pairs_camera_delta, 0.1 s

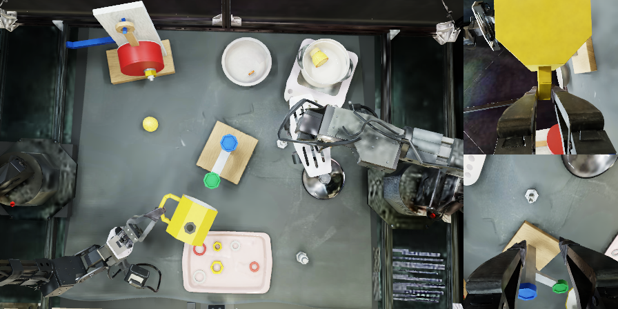R 133 -25 697, -3 8 100, 22 97 -7, 35. L -161 128 728, 84 -54 10, -10 2 99, 13. Camera 860, 1 -9 -100

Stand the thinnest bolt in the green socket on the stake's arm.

R: position x=-2 y=-12 z=+56 rotation rx=+0.0 ry=+0.7 rz=-0.9 grip=-1 | L: position x=+0 y=+0 z=+0 rotation rx=+0.1 ry=+0.0 rz=+0.0 grip=-13
